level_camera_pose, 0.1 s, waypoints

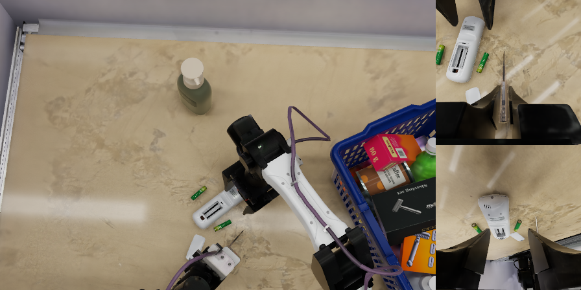R 50 1236 200, -8 99 -15, 60 -7 -80, 63. L 7 1247 69, 57 50 65, 74 2 -67, 12. Camera 1287, 0 97 25, 100 0 0
R513809300492599485560493420063 L502812267557550565574502433012

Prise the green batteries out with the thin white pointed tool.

R513801300490599490560498420064 L503817268559546566575500433010
